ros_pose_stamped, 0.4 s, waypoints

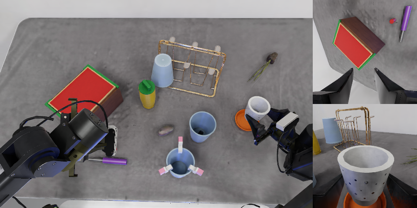R 358 -306 82, 78 59 -20, 58 -81 -11, 62. L 217 204 276, 55 15 -82, -84 7 -54, 34. Camera 1 -6 864, 44 3 -90, 2 -100 -3
right_pose: {position: {x: 0.3579, y: -0.3059, z: 0.0818}, orientation: {x: -0.745, y: -0.206, z: -0.589, w: 0.235}}
right_gripper: {position: 0.0623}
left_pose: {position: {x: 0.2167, y: 0.2042, z: 0.2756}, orientation: {x: -0.668, y: 0.683, z: -0.144, w: 0.260}}
left_gripper: {position: 0.0342}

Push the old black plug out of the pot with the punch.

right_pose: {position: {x: 0.3561, y: -0.2990, z: 0.0926}, orientation: {x: -0.708, y: -0.254, z: -0.617, w: 0.232}}
right_gripper: {position: 0.0213}
left_pose: {position: {x: 0.2167, y: 0.2042, z: 0.2756}, orientation: {x: -0.668, y: 0.682, z: -0.144, w: 0.259}}
left_gripper: {position: 0.0341}
